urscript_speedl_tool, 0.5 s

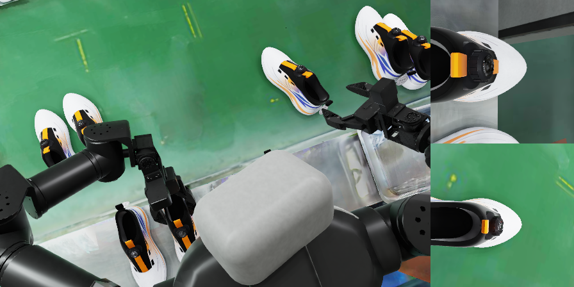R 331 979 283, -48 71 52, 74 0 67, 92. L -101 1019 -53, 26 70 -67, -94 1 -35, 63. Camera 1113, 0 99 15, 100 0 0

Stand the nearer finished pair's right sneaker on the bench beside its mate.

speedl(in_tool([-0.007, 0.009, 0.006, -0.06, 0.01, 0.05]), a=5) # right
rq_move(0) # right
speedl(in_tool([-0.010, 0.003, 0.016, 0.00, 0.00, 0.00]), a=5) # left
rq_move(194) # left
